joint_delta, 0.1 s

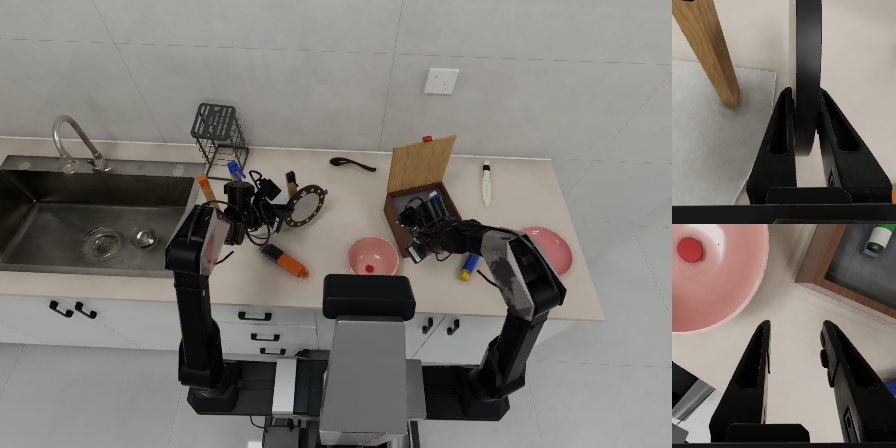R joints 26 109 -62 19 1 -13, 331 -174 137, 38 21 -90, 62 -78 8, 29. L joints -8 119 -53 -31 -36 19, 440 182 144, 55 -68 -49, -74 -67 8, 11. Camera -172 47 1051, 53 0 -85, 2 -100 2

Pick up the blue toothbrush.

R485457586439457568504 L502499502492502500489
